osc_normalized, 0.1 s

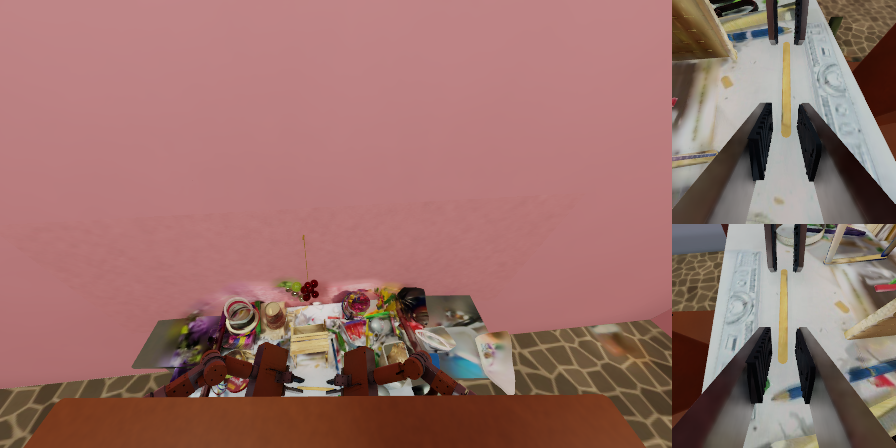R 254 8 21, 3 71 -70, 100 -3 0, 19. L 260 112 21, -2 -71 -71, -100 4 -1, 19. Base. Camera 55 1 871, 75 -1 -66, -1 -100 1

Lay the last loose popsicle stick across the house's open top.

[-0.007, 0.004, -0.004, 0.001, 0.003, -0.005, 0.58, 0.011, -0.001, -0.003, 0.000, -0.002, -0.007, 0.58, 0.000, 0.000, 0.000]
